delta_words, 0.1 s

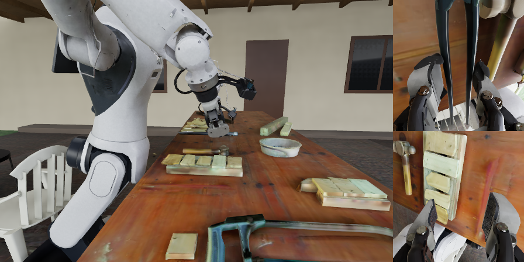R 65 127 633, 32 84 44, 4 45 -89, 60. L 78 242 1070, -2 93 -36, -12 -36 -93, 35. Camera 318, 0 21 98, 100 0 0

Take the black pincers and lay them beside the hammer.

R left 3 up 2 near 12 tipnear 2 open 1 L left 3 down 25 away 9 tipaway 12 tipright 1 close 19
